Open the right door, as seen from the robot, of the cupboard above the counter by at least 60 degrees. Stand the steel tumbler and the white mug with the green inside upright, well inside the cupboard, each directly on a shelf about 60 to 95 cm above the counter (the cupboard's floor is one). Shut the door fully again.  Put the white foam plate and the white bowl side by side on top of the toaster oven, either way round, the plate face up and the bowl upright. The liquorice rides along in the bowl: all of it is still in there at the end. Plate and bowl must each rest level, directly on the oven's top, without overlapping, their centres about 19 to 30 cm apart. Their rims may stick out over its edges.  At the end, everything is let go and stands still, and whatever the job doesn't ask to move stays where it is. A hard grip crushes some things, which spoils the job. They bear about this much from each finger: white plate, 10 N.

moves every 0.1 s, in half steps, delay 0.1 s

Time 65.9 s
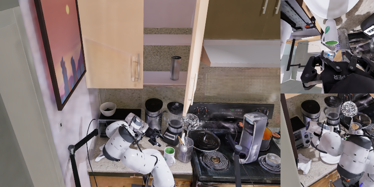C529 R542799579578555472535498594082e465715489

R497516500498506507500
R496514498498506507500
R496514498498506507500
R497512500497504505500
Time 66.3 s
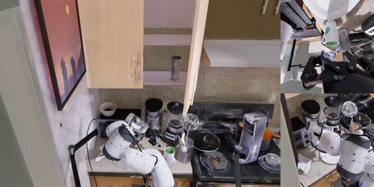C529 R541800579577557471537498593082e465715490

R498508501
R501504502
hold
hold
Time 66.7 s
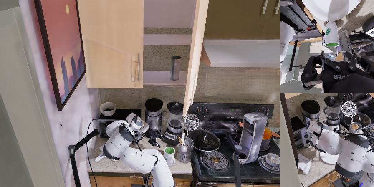C529 R541801579576557469538499592082e465715492

hold
hold
R506528498498500494500
R510556497497500490500
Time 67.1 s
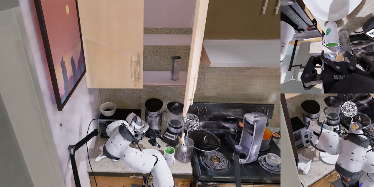C529 R541801579576557469538501593082e465716493

R518580496496500485500
R524590501498500481500
R531594507500500480500
R532592508501498479500
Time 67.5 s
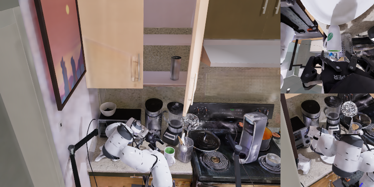C529 R542814577578551465538505592082e462721499

R537590509502498480500
R541586506504498482500
R539566508506498485500
R537548509507496487500e478556520
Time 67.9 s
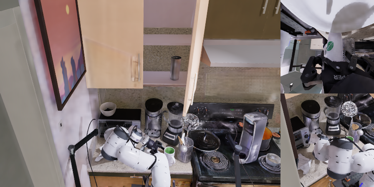C529 R547827575582544463539505592082e458730505

R533532510508496491500
R529526508508496494500
R529524505509496495500
R532524502509496498500
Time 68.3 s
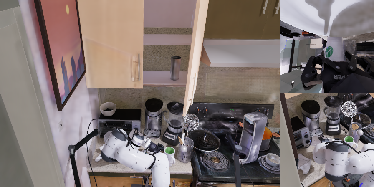C529 R551832575583541463539504592082e456736508

R536522497509496498500
R536518494509496498500
R529514495509496498500
R526512497509496498500
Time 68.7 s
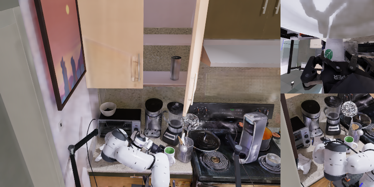C529 R556834573583541463539504592082e455738510

R522512498509496498500
R522512498509496498500
R523512497509496498500
R518510496509496498500
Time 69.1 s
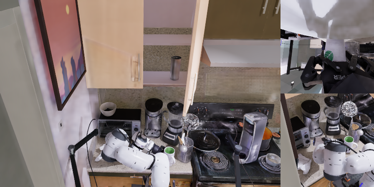C529 R558835573583541463539504592082e455739511

R512508496510496500500
R506506498510496500500
R506504501508496501500
R504502502507496499500
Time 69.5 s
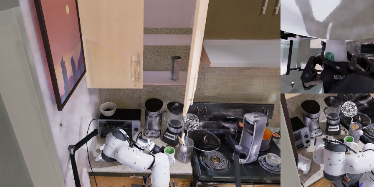C529 R559836572583541463539504592082e455739511

R504502502507496499500e495502487
R504502502507496499500e495502487
R503502500507496499500
R503498500506496498500
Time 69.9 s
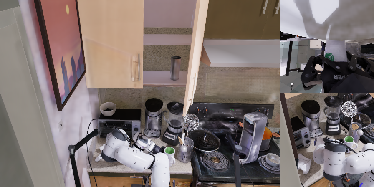C529 R559837572583542464538502592082e455739511

R502496499
R500494497
R502494499
R501496502
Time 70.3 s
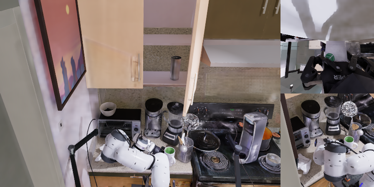C529 R559837572584542466537500593082e455739510

R502498503
hold
hold
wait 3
R498500501498502501460
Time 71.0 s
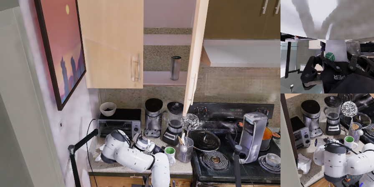C529 R559836572584542466537500593082e454739509

R498500501498502501460
R498500501498502501460
R498500501498500501460
R498500501498500501460
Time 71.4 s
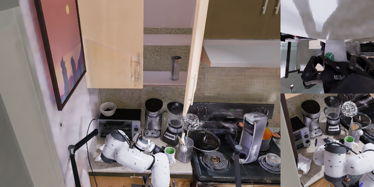C529 R559836572584542466537500593078e454739509

R498500501498500501460
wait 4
R498472501
R498444501
R493398511
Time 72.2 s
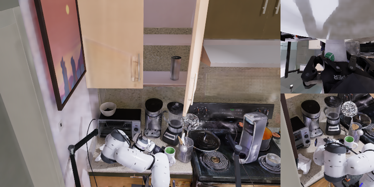C529 R560835573584542466537500593078e455738508

R483360514
R472338517499490498490
R466332519497480500490e510434393
R464336516496466498490e513438368
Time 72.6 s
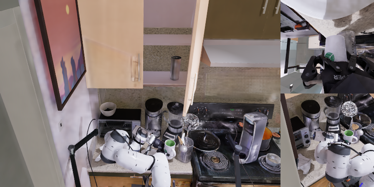C529 R558814579585544469534499594078e455733500

R467340510496456498490
R471350505496448495490
R475360504496444495490
R480372510498442497490
